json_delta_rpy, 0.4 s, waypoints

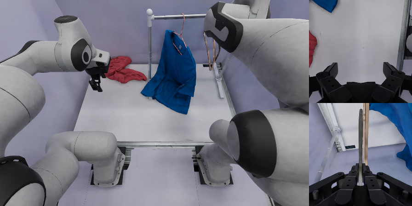R 517 -311 438, 47 -9 -88, 18 98 -1, 6. L 328 309 317, 0 2 -100, -100 1 0, 85. Camera -107 23 865, 50 1 -87, 0 -100 -2

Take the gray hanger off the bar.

{"right": {"position": {"x": 2.0, "y": -8.0, "z": 30.0}, "rotation": {"roll": 0.4, "pitch": 0.3, "yaw": -0.1}, "grip": 0.00}}
